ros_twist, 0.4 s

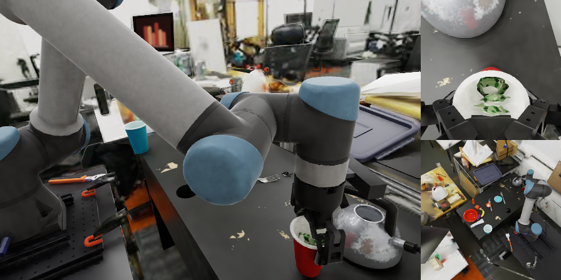R 500 -441 82, 0 0 -100, -42 -91 0, 71. Camera 206 -642 462, 42 80 -43, 87 -49 -9

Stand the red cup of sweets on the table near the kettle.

twist: {linear: {x: 0.000, y: -0.001, z: -0.008}, angular: {x: 0.01, y: 0.00, z: 0.00}}
gripper: {position: 0.085}
